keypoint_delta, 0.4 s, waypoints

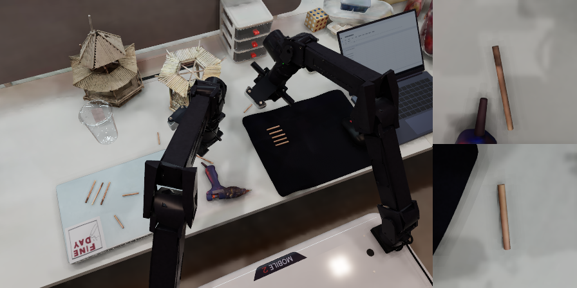R 140 811 675, -34 94 9, -68 -31 67, 21. L -38 790 474, -11 99 8, 60 1 80, 21. Camera 872, 0 85 53, 100 0 0

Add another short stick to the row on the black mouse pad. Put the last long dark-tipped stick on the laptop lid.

R496502510498501499488495499 L522501508485500494499498496
